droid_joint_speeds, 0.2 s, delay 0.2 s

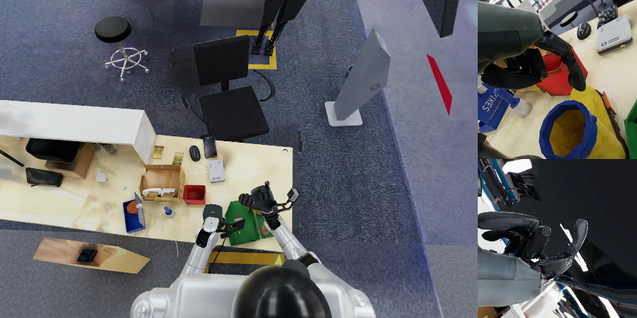R joints -27 11 31 -54 -71 62 -26, 385 -96 373, -31 8 95, 93 24 28, 65, tips 23 81 132, 2 173 141, -23 94 76, -48 99 82, -69 120 74. L joints -5 -7 -20 -101 -78 -51 23, 345 116 120, -5 1 -100, -100 6 5, 70, tips 19 -58 75, 12 -163 143, -18 -101 65, -33 -120 76, -54 -128 64. Camera 46 55 1357, 45 -2 -89, -1 -100 2

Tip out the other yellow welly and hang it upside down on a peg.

[0.00, 0.00, 0.00, 0.00, 0.00, 0.00, 0.00, 0.27, 0.000, 0.000, 0.000, 0.000, 0.000, 0.000, 0.000, 0.000, 0.000, 0.000, 0.000, 0.000, 0.000, 0.000, 0.000, 0.01, 0.00, -0.01, -0.02, -0.01, 0.00, -0.01, 0.34, 0.000, 0.000, 0.000, 0.000, 0.000, 0.000, 0.000, 0.000, 0.000, 0.000, 0.000, 0.000, 0.000, 0.000, 0.000]
